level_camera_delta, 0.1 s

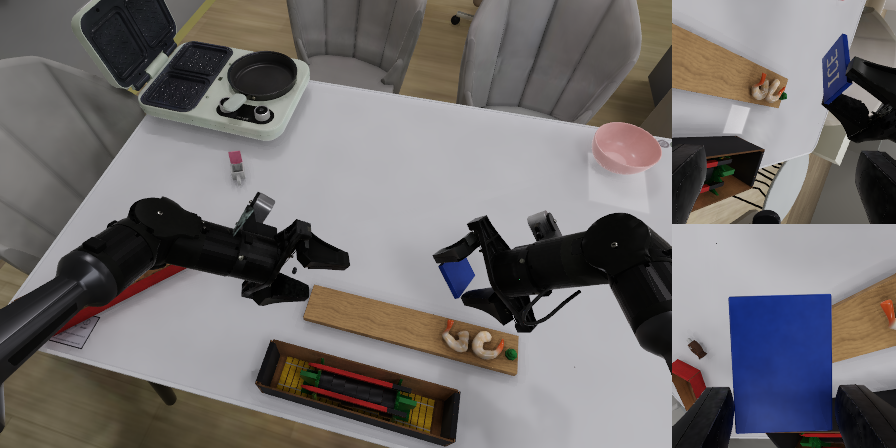R 172 532 262, -51 82 27, 45 52 -72, 53. L -24 497 245, 85 53 3, 52 -84 13, 74. Camera 695, 0 83 55, 100 0 0

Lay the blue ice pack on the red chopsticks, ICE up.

R438460481503503540495 L523473497462489477501
